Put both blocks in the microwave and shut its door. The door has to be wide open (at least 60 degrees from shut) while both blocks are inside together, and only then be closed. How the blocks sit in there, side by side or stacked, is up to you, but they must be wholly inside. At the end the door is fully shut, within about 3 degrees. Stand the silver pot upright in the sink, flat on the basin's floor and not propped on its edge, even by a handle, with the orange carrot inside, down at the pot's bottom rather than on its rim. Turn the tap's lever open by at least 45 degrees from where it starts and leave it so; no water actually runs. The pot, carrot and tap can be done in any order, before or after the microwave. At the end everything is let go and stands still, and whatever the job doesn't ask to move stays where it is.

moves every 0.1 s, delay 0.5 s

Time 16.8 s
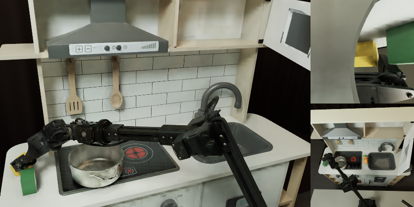C522 R428593388423559524470498405049

hold
hold
hold
hold
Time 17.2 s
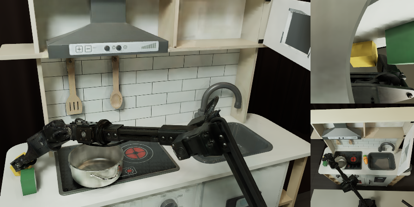C522 R428593387423559523470498405046

R500500500500500500514
hold
hold
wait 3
R503489499
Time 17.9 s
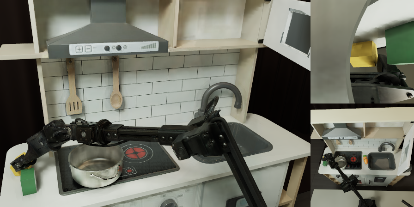C522 R428593387423559523470498405048

R506477498
R515468489500509501500
R522460482501518503500
R524463468503523504500
R523475460504526505500
R517487455505527504500
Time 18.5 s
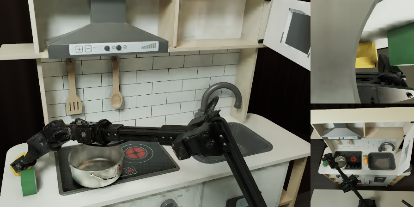C522 R429594387424561523470498405049

R510494453505527504500
R502506460505525504500
R497516466504524503500
R493524483502517500500
